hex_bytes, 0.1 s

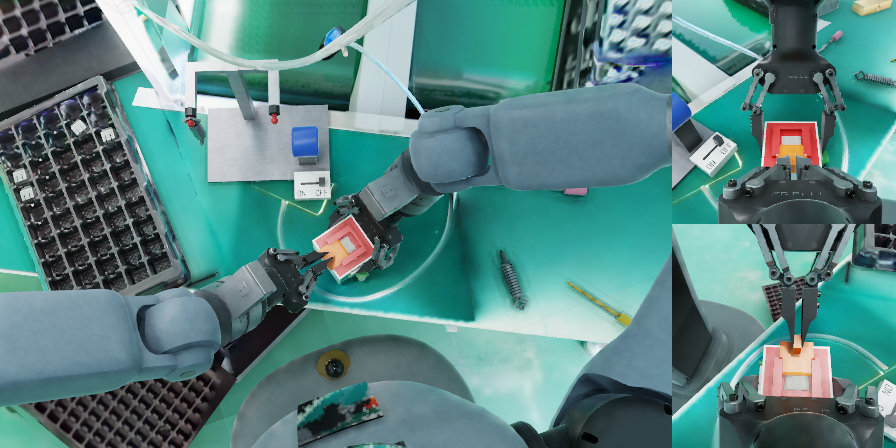R 14 1070 160, -41 86 -29, -57 0 82, 76. L -14 1033 142, 56 72 40, 57 1 -82, 7. Camera 1129, 0 98 18, 100 0 0

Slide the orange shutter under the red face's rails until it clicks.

80080080080080080062B8278058277FF80B800FFF
